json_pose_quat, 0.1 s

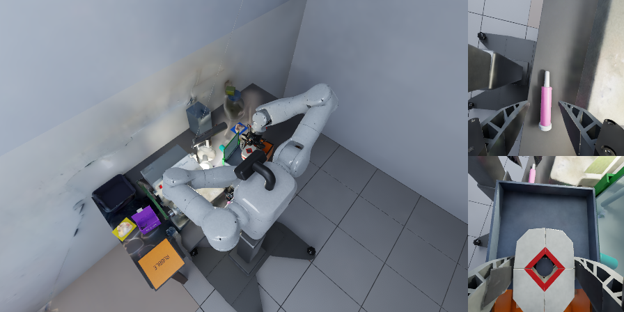R 276 -281 153, 0 35 -94, 98 19 7, 71. L 175 -31 52, 10 17 -98, 98 15 12, 43. Camera -181 348 1260, 38 -41 -83, -72 -69 1
{"right": {"position": [0.276, -0.281, 0.153], "rotation": [0.115, -0.621, -0.763, -0.137], "gripper": 0.071}, "left": {"position": [0.175, -0.031, 0.052], "rotation": [0.018, -0.643, -0.760, -0.097], "gripper": 0.043}}

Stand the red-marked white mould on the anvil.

{"right": {"position": [0.277, -0.280, 0.160], "rotation": [0.115, -0.621, -0.763, -0.138], "gripper": 0.079}, "left": {"position": [0.182, -0.028, 0.044], "rotation": [0.015, -0.651, -0.750, -0.117], "gripper": 0.042}}
